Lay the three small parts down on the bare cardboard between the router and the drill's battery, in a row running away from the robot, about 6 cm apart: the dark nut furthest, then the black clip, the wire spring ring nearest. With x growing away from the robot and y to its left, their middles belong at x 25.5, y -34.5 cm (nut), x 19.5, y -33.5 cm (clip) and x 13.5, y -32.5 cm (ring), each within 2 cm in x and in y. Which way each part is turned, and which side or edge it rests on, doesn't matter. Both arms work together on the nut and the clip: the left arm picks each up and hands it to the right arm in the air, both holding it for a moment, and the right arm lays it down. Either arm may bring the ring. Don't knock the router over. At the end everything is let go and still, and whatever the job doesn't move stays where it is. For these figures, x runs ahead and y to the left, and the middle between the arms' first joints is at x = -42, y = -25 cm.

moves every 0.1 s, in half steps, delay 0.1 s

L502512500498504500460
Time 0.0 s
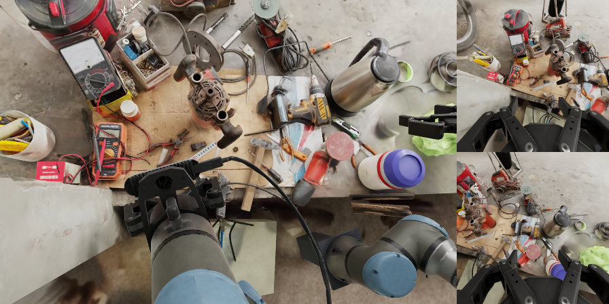C576 R624625298488589544595498530087 L495626258485589543595500532087

L502524498496508500460
L504534498494512501460
L502530498494510501463
L504530500496510502479
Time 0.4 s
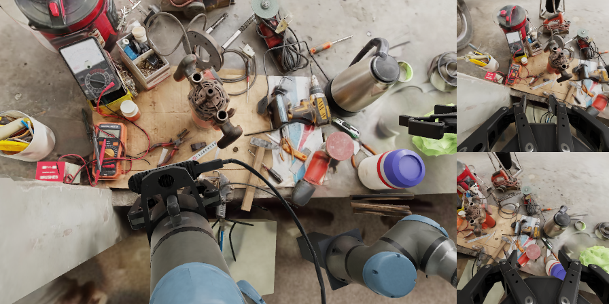C576 R624625298488589544595498530087 L495630257487590542596501527051

L504530498496510500486
L504534498494510499500
L504532498494510501500
L504536498494510501500
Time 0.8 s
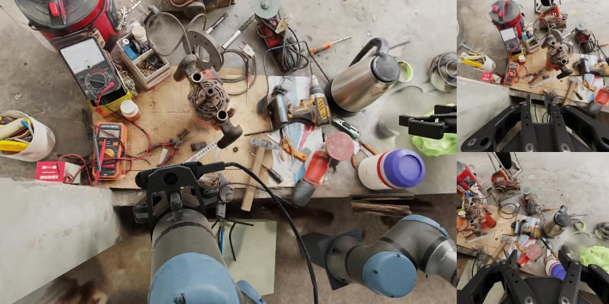C576 R624625298488589544595498530087 L496635257489591540598502521033

L504534498494512501500
L504530498494510499500
L504530500494510499500
L504534498494510499500
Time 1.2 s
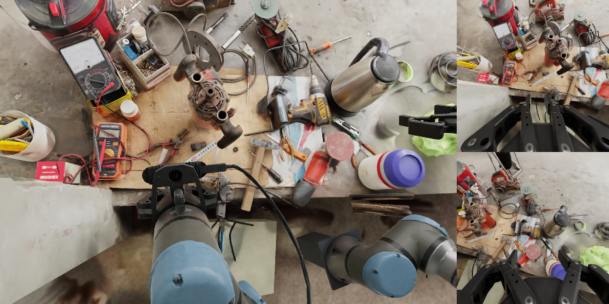C576 R624625298488589544595498530087 L497641257491593537599504515033

L504534500494512501500
L504534498494512501500
L504534498494512501500
L504534498494510501500
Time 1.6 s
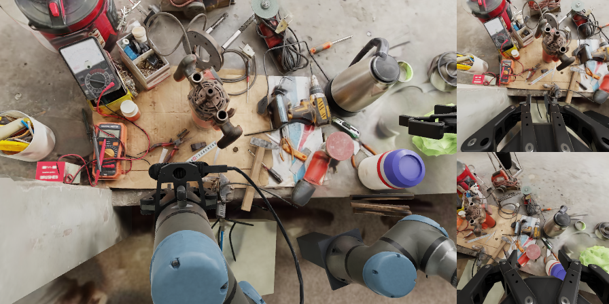C576 R624625298488589544595498530087 L497647256493594534600505508033

L504530500496510502500
L504530500496510502500
L504532498494510499500
L504534498494510499500
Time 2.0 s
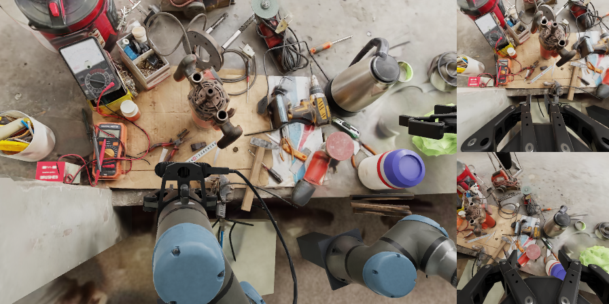C576 R624625298488589544595498530087 L498652256494595532600506501033

L504536498494510499500
L504536498494512501500
L504534498494512501500
L504530498494510501500
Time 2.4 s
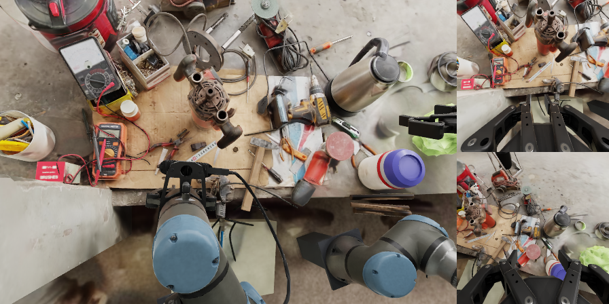C576 R624625298488589544595498530087 L499658256496596528600506495033

L504530498496510500500
L504532498494510499500
L504534498494512501500
L504534498494510501500
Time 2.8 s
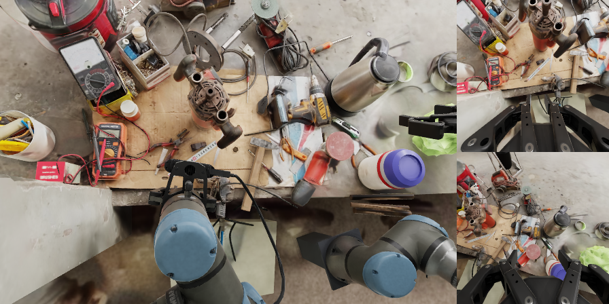C576 R624625298488589544595498530087 L499664255498597525599506488033

L504534498494512501500
L504534498494512499500
L504530500494510501500
L504530498496510502500
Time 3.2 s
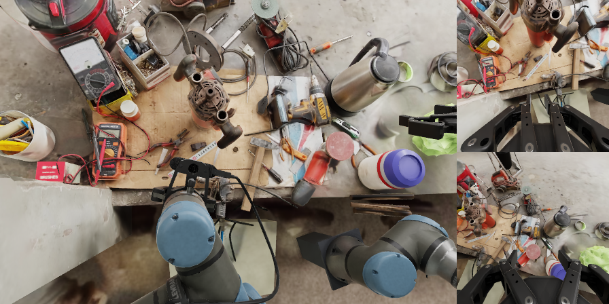C576 R624625298488589544595498530087 L500670255499598522598505481033

L504532498496510502500
L504536496494512499500
L504534498494510499500
L504534498494512501500
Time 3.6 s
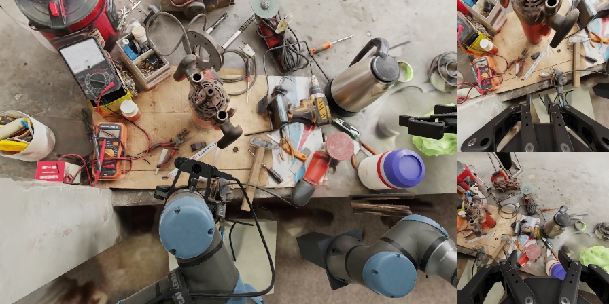C576 R624625298488589544595498530087 L501675255500598519597505475033

L504534498494510501500
L504532498494510501500
L504530498494510499500
L504532498494512501500
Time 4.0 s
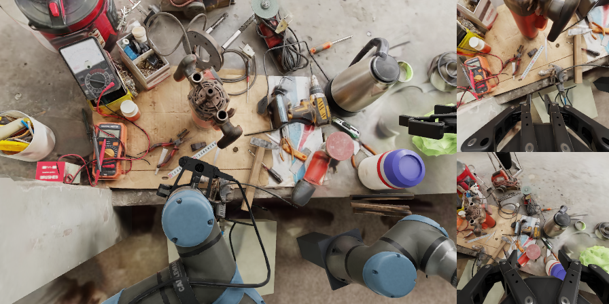C576 R624625298488589544595498530087 L502681255500599515595505469033

L504534498494512501500
L504534498494510501500
L502534498494510499500
L504534498494510501500
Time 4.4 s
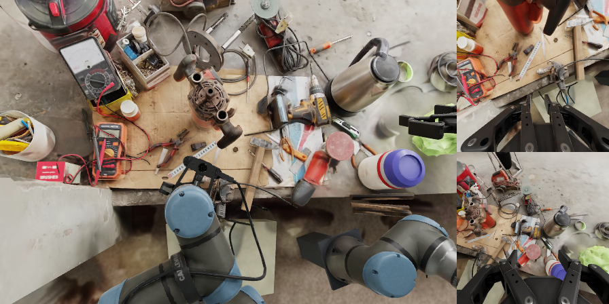C576 R624625298488589544595498530087 L502687254500599512592504462033

L504532498496510502500
L504530498496510502500
L502532496494512499500
L504534496494512501500
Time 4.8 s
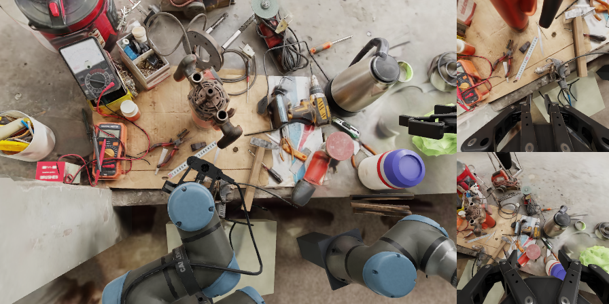C576 R624625298488589544595498530087 L503692254500600509590503456033

L504534498494512501500
L504534498494510501500
L502534498494512499500
L504530496494510499500
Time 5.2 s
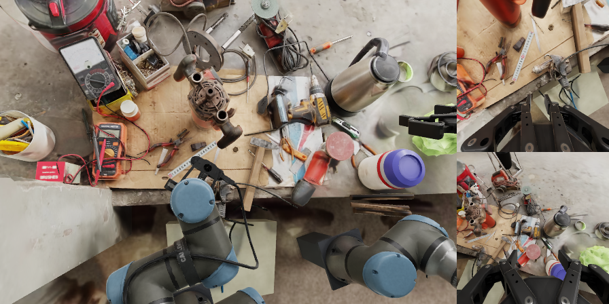C576 R624625298488589544595498530087 L503698254500600505587502450033

L504530498496508500500
L502532498496506502500
L502534500498506502500
L502530498498506502500
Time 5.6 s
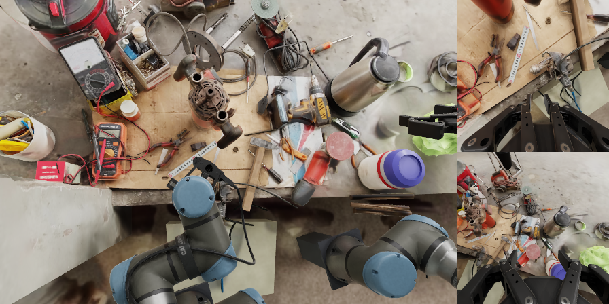C576 R624625298488589544595498530087 L504704253500600502584501446033

L502526500
L500524498498504500500
L500522500
L502520498496504500500
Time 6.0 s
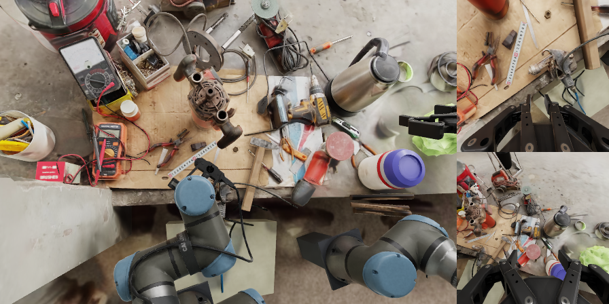C576 R624625298488589544595498530087 L504709253500600501583501444033

L502518500
L502514498
L500512502
L500514500
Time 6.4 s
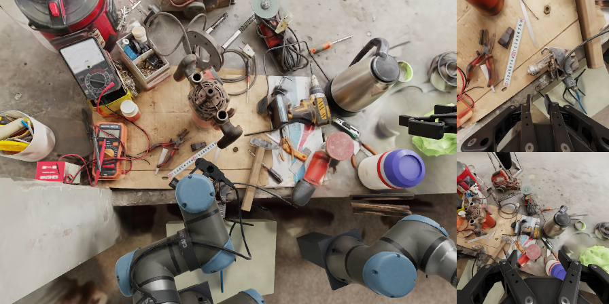C576 R624625298488589544595498530087 L504711253500600500582500443033

L500514500
L500512498
L500510498
L500510500
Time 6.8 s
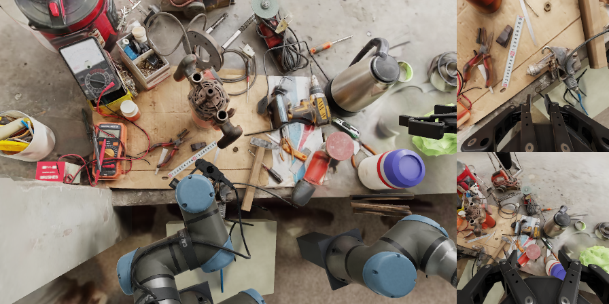C576 R624625298488589544595498530087 L504714253500600500582500443033

L500508500
L500508500
L500506500
L500508500
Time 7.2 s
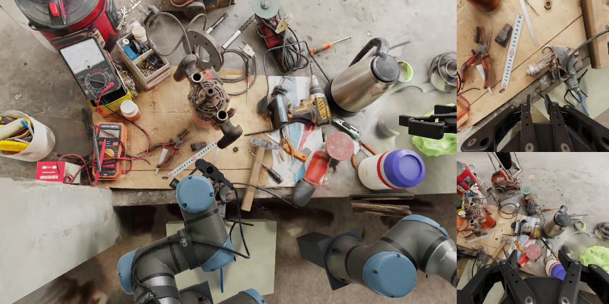C576 R624625298488589544595498530087 L504715253500600500582500443033

L500506500
L500508500
L500506500
L500506498
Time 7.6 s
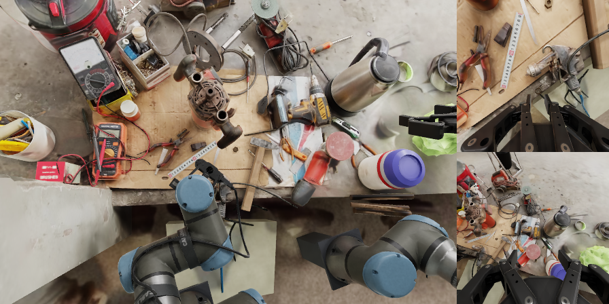C576 R624625298488589544595498530087 L504716253500600500582500443033

L500506498
L500506500
L500508500
L500506500
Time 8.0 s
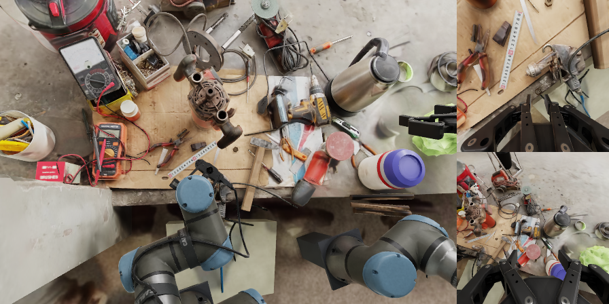C576 R624625298488589544595498530087 L504717253500600500582500443033

L500506500
hold
hold
hold
